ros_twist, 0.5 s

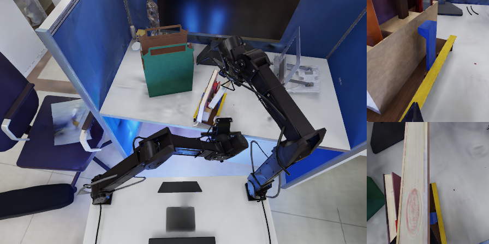R 376 -208 278, 61 -19 -77, -53 -82 -22, 19. L 296 -178 61, 97 1 -26, 1 -100 0, 0. Camera -164 0 858, 50 -2 -86, -3 -100 1

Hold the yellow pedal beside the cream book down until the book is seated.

right_twist: {linear: {x: -0.006, y: 0.046, z: -0.021}, angular: {x: -0.24, y: 0.06, z: 0.25}}
right_gripper: {position: 0.000}
left_twist: {linear: {x: 0.000, y: 0.000, z: 0.000}, angular: {x: 0.01, y: 0.00, z: 0.00}}
left_gripper: {position: 0.000}
